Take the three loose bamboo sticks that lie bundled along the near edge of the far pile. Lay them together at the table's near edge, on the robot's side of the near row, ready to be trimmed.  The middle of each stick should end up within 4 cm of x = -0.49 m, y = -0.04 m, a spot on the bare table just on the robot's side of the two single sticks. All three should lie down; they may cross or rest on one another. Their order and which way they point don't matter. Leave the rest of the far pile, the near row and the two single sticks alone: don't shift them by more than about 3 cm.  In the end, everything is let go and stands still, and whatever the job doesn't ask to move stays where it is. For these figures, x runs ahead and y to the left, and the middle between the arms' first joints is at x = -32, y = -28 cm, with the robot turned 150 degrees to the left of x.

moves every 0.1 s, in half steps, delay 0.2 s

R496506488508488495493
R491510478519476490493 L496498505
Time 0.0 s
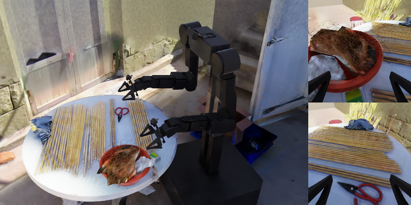C535 R450774668412536468465499594100e558772719 L489776559413537468465499594099e605773592

R478508473524470492490 L497498503
R471518475524472492494
R475536470524472487490 L499498504
R476542466525472484494 L499498504
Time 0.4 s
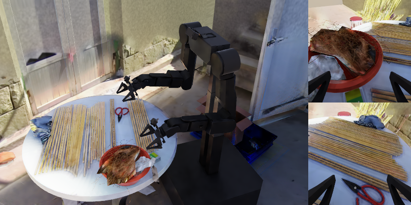C535 R449774661421544458450491586088e550771722 L489776559413537468465499594099e605773592

R473540469527472484491
R470538470526472486494
R472542473526474486490
R471546475526474486494
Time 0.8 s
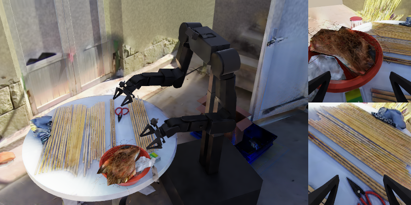C535 R446778652434556451433484572077e537768724 L489776559413537468465499594099e605773592

R473546475524474485491
R473546480527474484494
R475548487527476484490
R474548489527476484494
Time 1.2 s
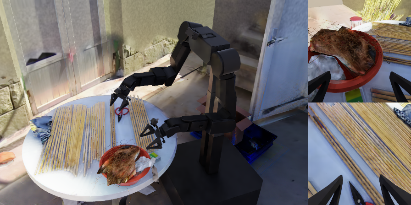C535 R442783642452570448416479550062e520763722 L489776559413537468465499594099e605773592

R477550494527476484491
R477548498527476484495
R480550503527476484500
R483550507527478484500
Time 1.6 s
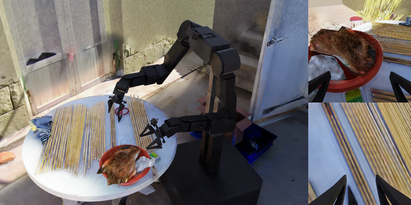C535 R440789636469582451406479526049e506755717 L489776559413537468465499594099e605773592

R488538510519490488500
R493534508515490488500
R502534501515482488500
R498534499517486489500
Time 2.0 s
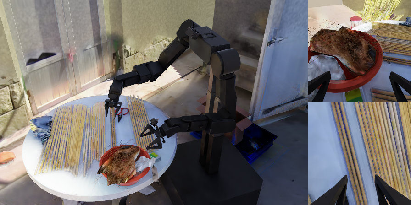C535 R437794636481590460402483509047e496748712 L489776559413537468465499594099e605773592

R494520500511494493500
R499522502509494493500
R502528505512490491500
R499528504513488492500
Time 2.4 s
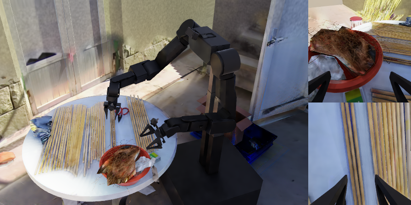C535 R437797635488593465401487498047e491743709 L489776559413537468465499594099e605773592

R499526504513488492500
R501520504511496493500
R500516506506502496500
R503512503
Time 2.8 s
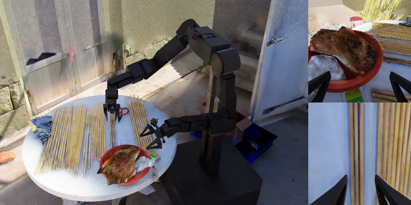C535 R438800635495596471401491487047e487739705 L489776559413537468465499594099e605773592

R502512505
R502512505
R502512505
R501508503
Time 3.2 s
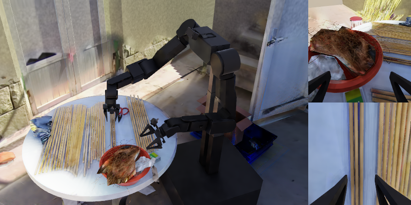C535 R437801635495596472401491487047e486738704 L489776559413537468465499594099e605773592

R502506501
hold
hold
R503518499
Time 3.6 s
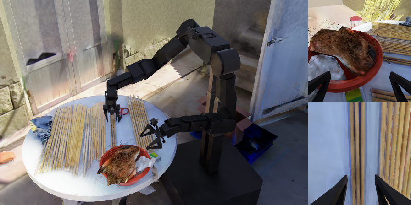C535 R438802636496596473401493487047e486738704 L489776559413537468465499594099e605773592

R506534500
R508538503
R505534504
R503526503
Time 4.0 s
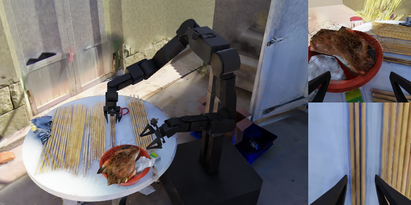C535 R438806635496596472401492487047e486738703 L489776559413537468465499594099e605773592

R503520503
R499510502
R499508502
R501508503503502499495
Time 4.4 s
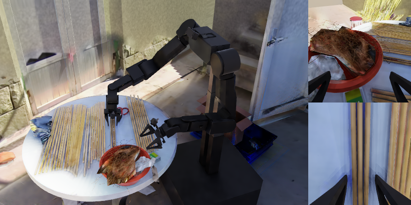C535 R439810636497596472401493487048e486738702 L489776559413537468465499594099e605773592

R501508503503502499495
R501506503502502501492
R501506504502502501492
R501504503500500500492
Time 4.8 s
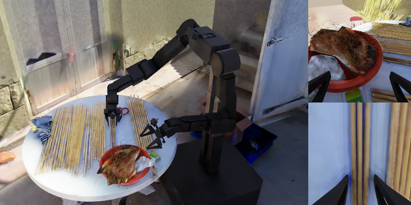C535 R438810635496596473401493487042e486738701 L489776559413537468465499594099e605773592

R502502501500500500492
R501502503500500500492
R502502501500500500492
R501502503500500500492
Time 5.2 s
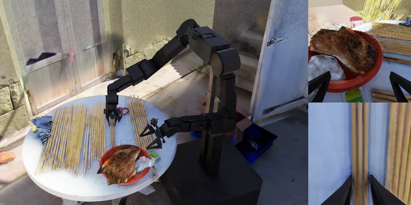C535 R438810635496596473401492487030e486738701 L489776559413537468465499594099e605773592

R502502501500500500492
R502502501501500498492
R502502501500500500493
R499502502500500500495
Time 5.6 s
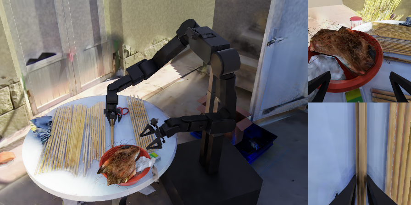C535 R438810635496596473401492488018e486738701 L489776559413537468465499594099e605773592

R502502501500500500495
R501492504501500498506
R500482506
R501466515
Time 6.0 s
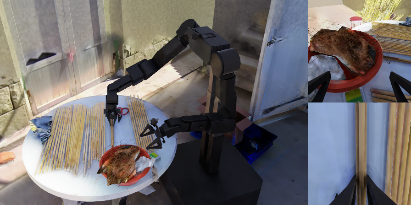C535 R438810636496596473401492488017e486738701 L489776559413537468465499594099e605773592

R501452520
R501442526493500508500
R497432526492498510500
R495444509492496510500
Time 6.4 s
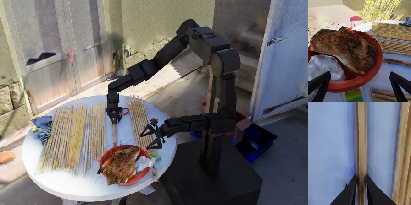C535 R442808640500597477401498489017e488740704 L489776559413537468465499594099e605773592

R485458495491498512500
R485466488492498510500
R488470493493498508500
R487472495495498507500
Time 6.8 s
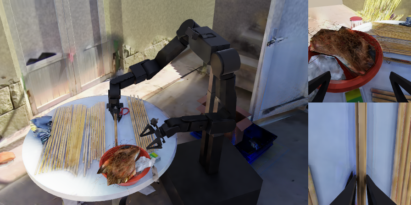C535 R443804643499597476401496488017e491743710 L489776559413537468465499594099e605773592

R487470495495498507500
R487476495496500505500
R492486499
R496492499
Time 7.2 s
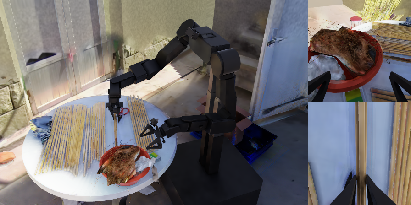C535 R442803643498597474401494488017e491743711 L489776559413537468465499594099e605773592

R498494499
hold
hold
hold
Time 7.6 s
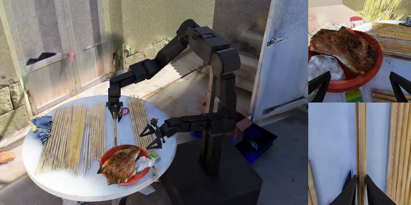C535 R442802643497596474401494488017e491743711 L489776559413537468465499594099e605773592

R523500506
R546500514500498500500
R568504518
R578510520501496498500
R574500514499494497500
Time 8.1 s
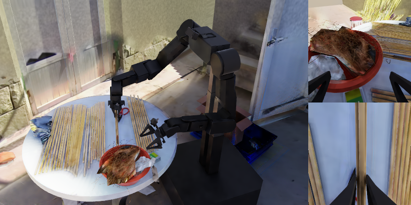C535 R447800644497596474401493488017e494746715 L489776559413537468465499594099e605773592

R571494511
R569496514
R577500517498496499500
R577500515499494497500e532504548
